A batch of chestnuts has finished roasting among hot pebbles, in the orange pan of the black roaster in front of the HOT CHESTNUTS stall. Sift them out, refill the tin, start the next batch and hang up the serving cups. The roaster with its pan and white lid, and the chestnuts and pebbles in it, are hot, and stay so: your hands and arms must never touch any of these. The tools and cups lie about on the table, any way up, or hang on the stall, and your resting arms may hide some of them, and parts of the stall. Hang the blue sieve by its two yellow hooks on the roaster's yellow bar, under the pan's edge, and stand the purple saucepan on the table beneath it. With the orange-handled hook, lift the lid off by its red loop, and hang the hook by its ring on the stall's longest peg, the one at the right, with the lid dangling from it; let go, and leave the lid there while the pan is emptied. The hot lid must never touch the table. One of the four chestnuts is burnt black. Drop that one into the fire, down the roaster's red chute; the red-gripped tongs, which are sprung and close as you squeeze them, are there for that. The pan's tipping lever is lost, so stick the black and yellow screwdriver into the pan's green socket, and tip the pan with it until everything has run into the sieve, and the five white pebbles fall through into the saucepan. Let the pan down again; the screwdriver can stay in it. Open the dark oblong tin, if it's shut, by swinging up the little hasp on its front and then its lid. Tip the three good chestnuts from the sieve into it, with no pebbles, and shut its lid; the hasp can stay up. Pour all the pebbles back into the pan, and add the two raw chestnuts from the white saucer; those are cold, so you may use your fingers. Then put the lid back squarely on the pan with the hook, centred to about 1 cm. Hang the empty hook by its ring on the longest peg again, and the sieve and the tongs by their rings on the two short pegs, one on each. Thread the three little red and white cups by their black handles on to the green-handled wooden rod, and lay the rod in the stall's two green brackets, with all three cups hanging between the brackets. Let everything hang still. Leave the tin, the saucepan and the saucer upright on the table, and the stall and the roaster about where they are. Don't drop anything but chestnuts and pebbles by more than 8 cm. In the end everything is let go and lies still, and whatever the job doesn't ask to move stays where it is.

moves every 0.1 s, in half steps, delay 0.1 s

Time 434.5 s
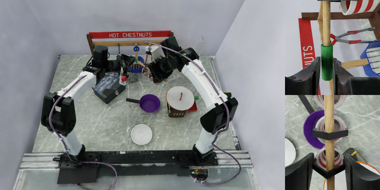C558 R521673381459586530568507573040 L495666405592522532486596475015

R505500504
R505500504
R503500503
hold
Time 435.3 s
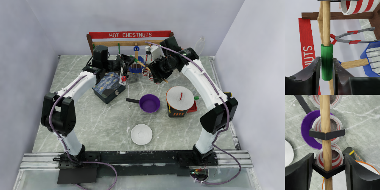C558 R521674382461586531569505572040 L495666405592522532486596475015

R505506488494498498525
R510490485494498498522
R516478479494496498500
R521458473499496504500
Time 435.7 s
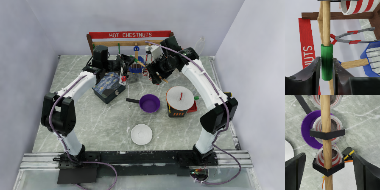C558 R521672382460586532569505572063 L495666405592522532486596475015

R525446469503494508500
R531434461509490514500
R540410458518488519500
R536412462521488518500
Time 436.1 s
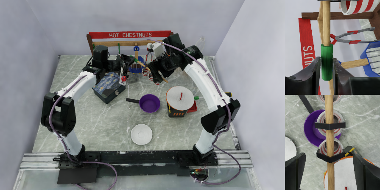C558 R523667380457584533568506573064 L495666405592522532486596475015

R514424478525478517500 L499500502
R490446499525468514500 L499498504502498501490
R465468522528460511500 L482498508502492501490
R453472539533456510500 L467500511502486501490
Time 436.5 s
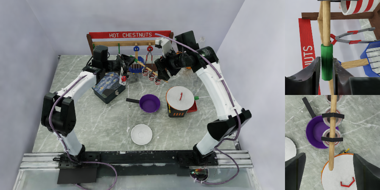C558 R525655377448576539562502579064 L495666405592522532486596475015

R441482544533454508500 L439502516502476501490
R435492544532452506500 L413508520500468500490
R451494532522464506500 L425512519500472500490
R453494520522466506500 L421514524498470499490
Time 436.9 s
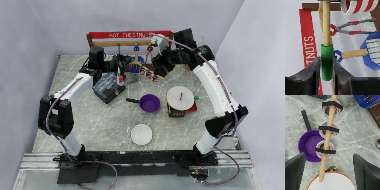C558 R519655383439570538547493588064 L489665405589522539487596476015

R456488514520468507500 L419516523497468500490
R461486508519472506500 L425520519497470500490
R457492510519468506500 L415516521497466500490
R455494512519466506500 L411512523498466499490
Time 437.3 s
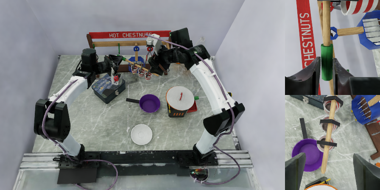C558 R515654385434566536537486592064 L479666407584522550491596474015

R460492510518470507500 L422514520497470500490
R455488509522466508500 L412516522497468500490
R451486508523462510500 L409516522497466500490
R455488506522464508500 L420518518497470500490
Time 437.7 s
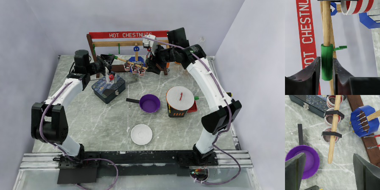C558 R510654387429562533527480594064 L468667410577521560494596473015

R451492508523462510500 L412518519498466499490
R451490508526460510500 L409516519498466499490
R456486504523462510500 L420516515498470499490
R455490503523462510500 L412514519498468499490
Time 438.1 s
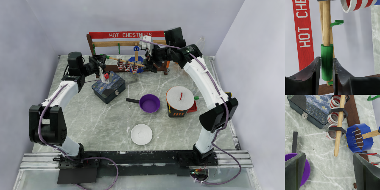C558 R505654389423557528514472595064 L456668412568522570498596472015

R453494502523462510500 L408514518500466500490
R459496499521466510500 L417514516498468499490
R459498496521466510500 L410516515498466499490
R461498496519468509500 L412514516498466499490
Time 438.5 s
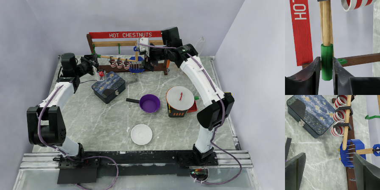C558 R500654391417552522502463593064 L445669414559522578501596472015

R466500494516472509500 L420514513498470499490
R464504493516470509500 L421514511498472499490
R465502491516470509500 L431516509498476499490
R467502490516470509500 L437518509498478499490
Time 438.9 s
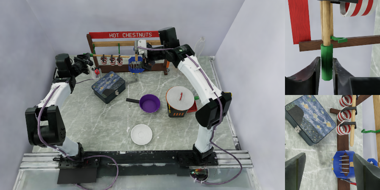C558 R496654391414548518494455589064 L435670416550522584504596473015

R474506490512476505500 L454520507498482499490
R474506490510476506500 L468518506497486500490
R474506490510476506500 L479520506497490500490
R473504492512476508500 L482520505496492499490
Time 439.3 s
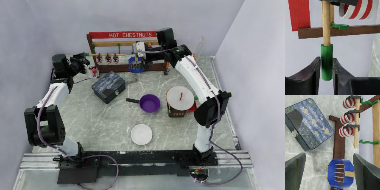C558 R493655391412545513487450586064 L430670417545521587506596473015

R474504490512476508500 L483520504496492499490
R479500490510480506500 L483520504496492499490
R481500489508482507500 L483518504496492499490
R479502490506482505500 L489516504498494499490
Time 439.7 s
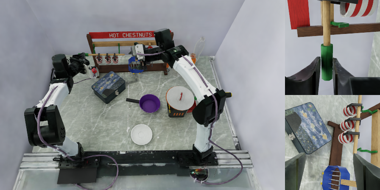C558 R490657391410543509482446582064 L429670417544522587506596473015

R478506492506482505500 L493512505
R484506491503484505500 L497510503
R489506491502488504500 L500508503
R494502489502490504500
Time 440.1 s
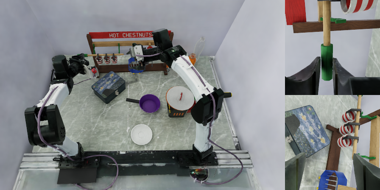C558 R488657392409542506479444580064 L428672417542522588507596473015

R496502489500492503500
R496504489500492503500
R498506487499492502500
R498506487499492502500
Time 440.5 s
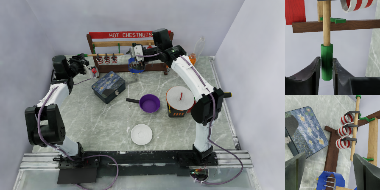C558 R488657392409541505479442579064 L428672417541522588507596473015

R498508490497494500500
R501510493
R501508496
R501508498
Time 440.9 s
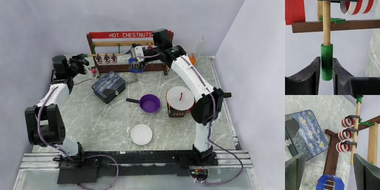C558 R487657391408540503477442578064 L428672417541522588507596473015

R503506500
R503506500
R503504500
R503504500
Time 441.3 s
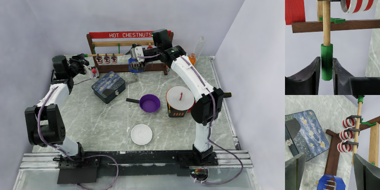C558 R487657390408540502477442578064 L428672417541522588507596473015

hold
hold
hold
hold
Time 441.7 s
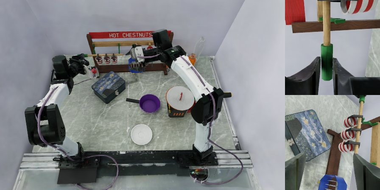C558 R487657390408540502477443579064 L428672417541522588507596473015

R509506505500506494524 L498500514
R518512507501510487524 L495498527
R525512511502514483517 L493498542
R529506515506516481500 L494480550
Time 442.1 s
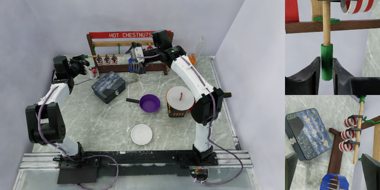C558 R488659390410543502476445580087 L428676419542524588508595470015

R528490517509516484500 L494460556508500499490
R522478517513514488500 L494452556510500501490
R517476514512510492500 L497460553510500501490
R512480513510508495500 L499468550510502501490
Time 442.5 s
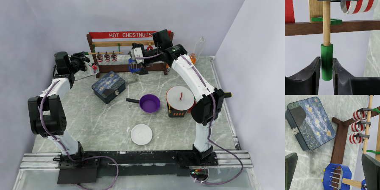C558 R491660391413550507476446580087 L427676427541524588508595471015

R509482511508506497500 L501486535507502501490
R506482511507506498500 L503492527507502501490
R505482510508504499500 L504488517507502501490
R504482511507504501500 L505486512507502501490
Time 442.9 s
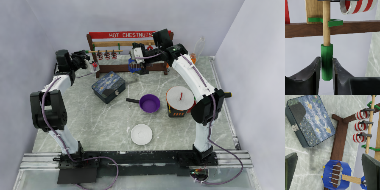C558 R492660391414551508476446580087 L426678431542524588508595470015

R502484510507504501500 L505486510509502502490
R502488507 L505490510509502502490
R502492504 L506496508507502501490
R500494503 L506498505
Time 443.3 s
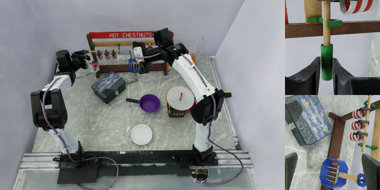C558 R492659392415551511477444579087 L426679432541523588508595471015

R499494502 L506504502
R497494500 L507506501
R499494502 L507510501500502500490
R500494500 L507508501
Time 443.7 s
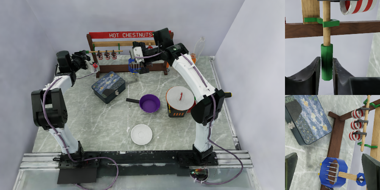C558 R492659392415551511477444579087 L426681432541522588508596472015

R500494500 L507502501
R500496497 L507502501
R500496497 L507502501
L507502501
L507502501
L506502500
L503502500
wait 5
L503502500500502500540
L504504498500502500540
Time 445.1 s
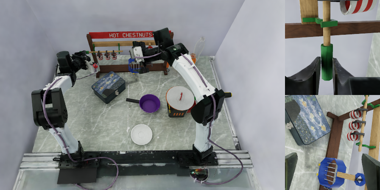C558 R492658392414550512477443579087 L426681432541522588508596472017

L499500489500502500540
L494496479500500500518
L489492470500500500533
L488480463502502501526
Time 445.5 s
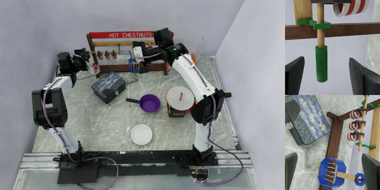C558 R492658392414550512477443579087 L427684431543524587508595470068

L478462449506502502513
L473450439507502504500
L470452431506502502500
L474458435
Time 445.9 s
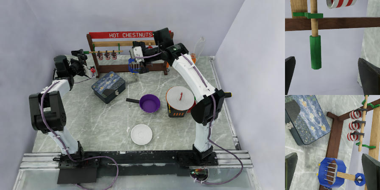C558 R492658392414550512477443579087 L424683425544524587508595470088

L476468442
L483476453
L486480461500500503500
L488480465
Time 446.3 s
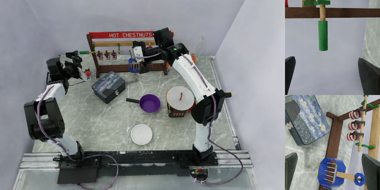C558 R492658392414550512477443579087 L420679418544523587508595471088

L488480468502498501500
L485480471
L485480471503496503500
L484480473
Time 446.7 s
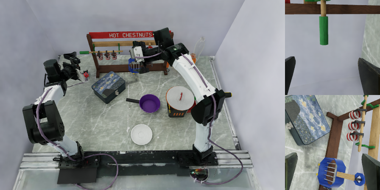C558 R492658392414550512477443579087 L418678415544523587508595471088

L485480471
L488480477
L493484481
L498488485
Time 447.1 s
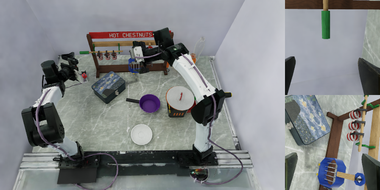C558 R492658392414550512477443579087 L417677413543522588508596472088

L499490486
L498488487
L498488487
L496488489
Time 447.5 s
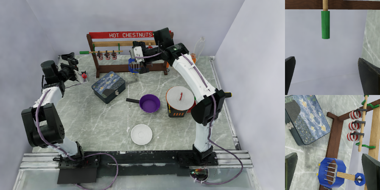C558 R492658392414550512477443579087 L417677413543522588508596472088

L497492492
L497500497
L498506499
L500506500
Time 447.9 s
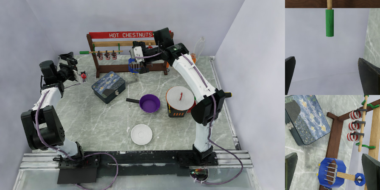C558 R492658392414550512477443579087 L416675411542522588507596473088

L500504500
hold
hold
hold
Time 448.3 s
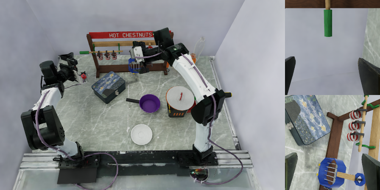C558 R492658392414550512477443579087 L416675411542522588507596472088

hold
hold
hold
hold
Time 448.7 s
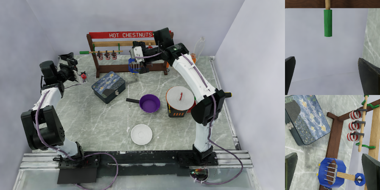C558 R492658392414550512477443579087 L416675411542522588507596472088

hold
hold
hold
hold
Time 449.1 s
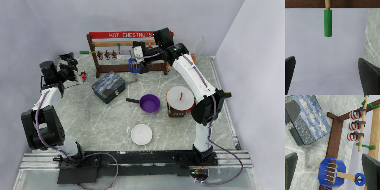C558 R492658392414550512477443579087 L416675411542522588507596472088

hold
hold
hold
hold
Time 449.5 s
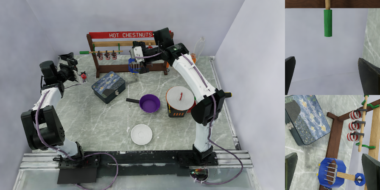C558 R492658392414550512477443579087 L416675411542522588507596472088

done
